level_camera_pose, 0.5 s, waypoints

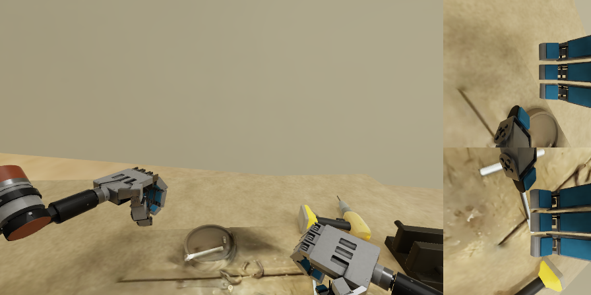R 245 519 391, 17 96 24, 23 20 -95, 2, tips -98 -75 129, -81 -83 112, -56 -99 108, -31 -114 103. L -214 418 522, -1 100 0, -4 0 100, 30, tips -100 67 135, -96 110 132, -68 123 129, -39 134 121. Base. Camera 546, 0 35 94, 100 0 0
R561630348517596524523520405002t500500500i500500500m500500500r500500500 L447604380499600500496500600030t500500500i500500500m500500500r500500500 B500500500

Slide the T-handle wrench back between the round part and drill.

R562631349517596524523520405005 L447604380499600500496500600032t500501500
